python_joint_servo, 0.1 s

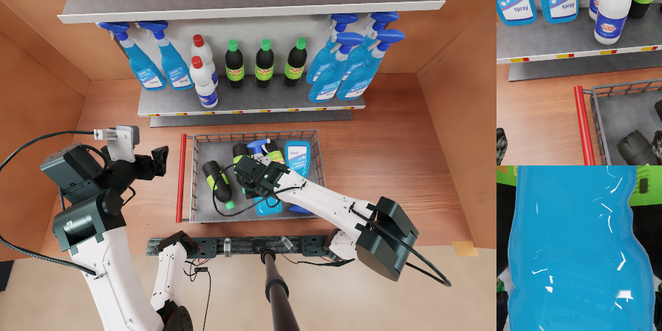R joints 52 95 64 -53 9 43, 207 -24 90, 17 -2 -99, 15 -99 5, 92. L joints 26 53 63 -52 27 21, 270 296 310, 80 -12 -59, -13 -99 2, 92. Camera 64 27 792, 30 1 -95, -2 -100 -1
right.servo_j([0.916, 1.666, 1.112, -0.929, 0.154, 0.747])
right.gripper.move(0.092)
left.servo_j([0.447, 0.925, 1.102, -0.900, 0.471, 0.361])
left.gripper.move(0.092)

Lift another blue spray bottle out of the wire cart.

right.servo_j([0.910, 1.681, 1.091, -0.902, 0.150, 0.735])
right.gripper.move(0.093)
left.gripper.move(0.093)
